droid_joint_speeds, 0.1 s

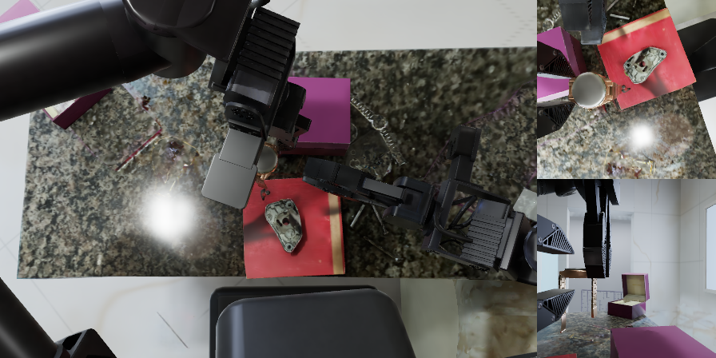R joints 49 -104 -12 -146 -147 -4 31, 297 -20 171, 33 94 0, 1 0 -100, 41. L joints 53 152 68 -103 17 -41 -76, 346 37 174, 0 0 -100, 32 95 0, 27. Camera 152 8 886, 19 4 -98, 0 -100 -4

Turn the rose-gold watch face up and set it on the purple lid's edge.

[0.08, -0.02, -0.04, -0.02, 0.01, -0.04, 0.01, 0.60, 0.01, 0.00, 0.01, 0.03, 0.00, -0.05, -0.01, 0.85]
